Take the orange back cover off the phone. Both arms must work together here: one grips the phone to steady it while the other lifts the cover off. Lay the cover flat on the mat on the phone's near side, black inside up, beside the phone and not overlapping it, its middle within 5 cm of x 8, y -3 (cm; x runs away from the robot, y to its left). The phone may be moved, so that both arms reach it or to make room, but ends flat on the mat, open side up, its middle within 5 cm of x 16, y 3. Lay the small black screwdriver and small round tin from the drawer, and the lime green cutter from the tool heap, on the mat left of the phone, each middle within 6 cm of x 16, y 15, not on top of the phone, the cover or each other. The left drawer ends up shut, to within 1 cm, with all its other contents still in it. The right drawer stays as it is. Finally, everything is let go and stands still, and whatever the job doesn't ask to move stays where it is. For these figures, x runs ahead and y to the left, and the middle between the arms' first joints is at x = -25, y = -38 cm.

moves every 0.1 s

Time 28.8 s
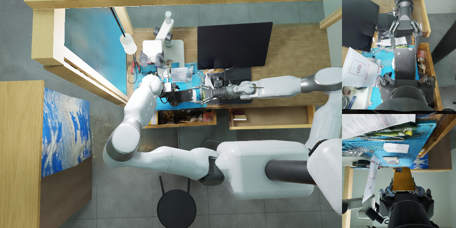C584 R526758299402517499502501400073e671686298 L515767301551586501503500400088e459644234

L503506499
L503506500
L503506500
L502504500
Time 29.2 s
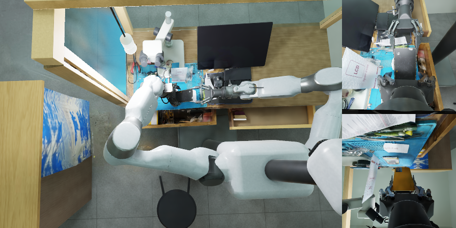C584 R526758299402517499502501400073e671686298 L516769301551586501503500400088e459645236

L500502500
hold
L500501500500500499494
L500501500500500499494
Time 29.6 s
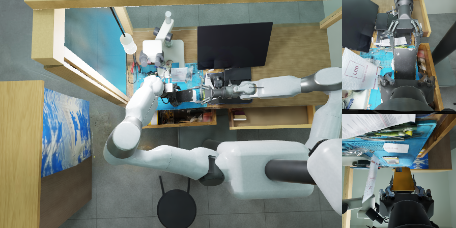C584 R526758299402517499502501400073e671686298 L516769300551586501503500400085e459645236

L499501500500500500487
L499500500500500500487
L499500500500500500487
L499500500500500500487
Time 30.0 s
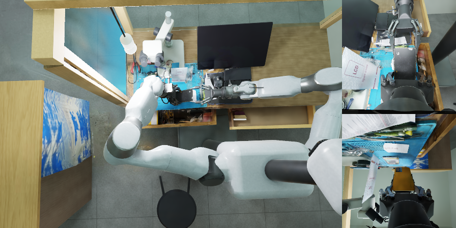C584 R526758299402517498502501400073e671686298 L516769300551586501503500400073e459646236

L499500500500500500487
L499500500500500500494
R500500500500500500517 L499500500500500500494
R500500500500500500517 L500500500500500500494
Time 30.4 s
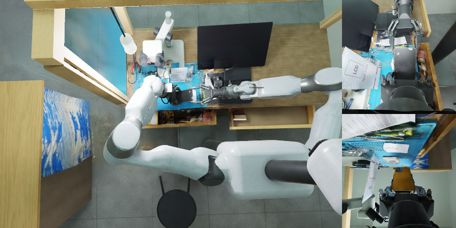C584 R526758299402517498502501400081e671686298 L516769300551586501503499400073e459646236

R500500500500500500514e507510497 L500500500500500500504
Re507510497
hold
hold
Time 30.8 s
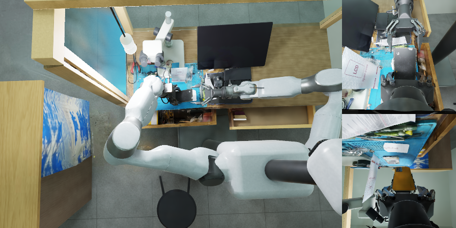C584 R526758299401517499501500400089e673688297 L516769300551586501503499400073e459646236

hold
hold
hold
hold
hold
